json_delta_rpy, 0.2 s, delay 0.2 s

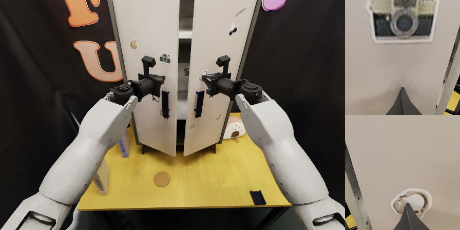R 792 -75 644, 81 58 -11, 59 -81 0, 0. L 786 94 644, 81 -57 -11, -58 -82 0, 0. Base. Camera 154 58 975, 77 0 -64, 0 -100 0

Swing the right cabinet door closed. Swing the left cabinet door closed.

{"right": {"position": {"x": 19.8, "y": 7.5, "z": 0.3}, "rotation": {"roll": 0.1, "pitch": -0.1, "yaw": 0.1}}, "left": {"position": {"x": 21.6, "y": -7.9, "z": -0.3}, "rotation": {"roll": -0.5, "pitch": 0.1, "yaw": 0.0}}}
